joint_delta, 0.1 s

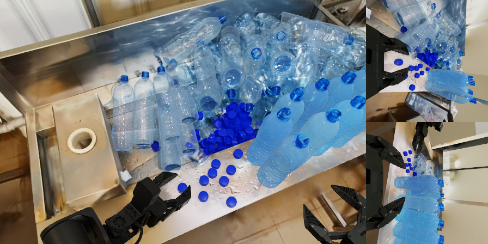R joints 7 -21 -18 -107 -12 17 65, 462 -235 151, 59 77 -25, 79 -61 0, 95. L joints 27 21 -16 -139 13 42 9, 383 91 63, 81 -31 -50, -36 -93 0, 47. Camera 172 2 797, 47 19 -86, 38 -93 0

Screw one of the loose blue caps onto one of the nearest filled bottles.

R487505510526497477503500 L495500489524495480501500
